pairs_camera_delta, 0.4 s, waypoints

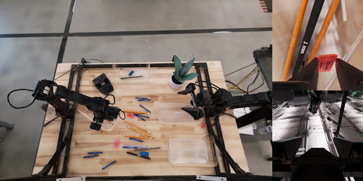R 223 50 810, -96 -5 -28, 10 88 -47, 80. L -221 164 1019, -15 38 91, -26 88 -40, 20. Camera 1033, -2 -42 -91

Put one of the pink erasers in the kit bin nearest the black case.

R: position x=+0 y=+0 z=+0 rotation rx=+0.0 ry=+0.0 rz=+0.0 | L: position x=-1 y=-1 z=-1 rotation rx=+0.2 ry=-0.1 rz=-0.1 grip=+15
